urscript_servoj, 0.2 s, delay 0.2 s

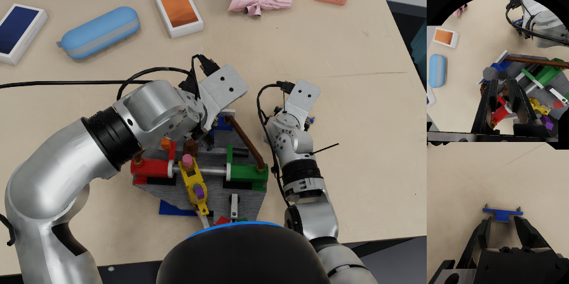R joints -57 -7 -13 46 30 33 -48, 432 -210 15, 57 -45 -69, -62 -78 0, 41. L joints -114 38 -79 14 -98 66 6, 352 -6 182, 45 -29 -84, -81 -53 -25, 16. Camera 37 23 696, 46 -5 -89, -11 -99 0
servoj([-0.9888, -0.1276, -0.2287, 0.8102, 0.5314, 0.5837, -0.8380]) # right
rq_move(123) # right
servoj([-1.9848, 0.6557, -1.3874, 0.2460, -1.7074, 1.1571, 0.1008]) # left
rq_move(205) # left

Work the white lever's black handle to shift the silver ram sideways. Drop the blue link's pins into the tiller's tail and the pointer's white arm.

servoj([-0.9861, -0.1253, -0.2199, 0.8481, 0.5153, 0.5355, -0.8169]) # right
rq_move(255) # right
servoj([-1.9533, 0.6472, -1.3237, 0.2562, -1.6448, 1.1976, 0.0791]) # left
rq_move(255) # left
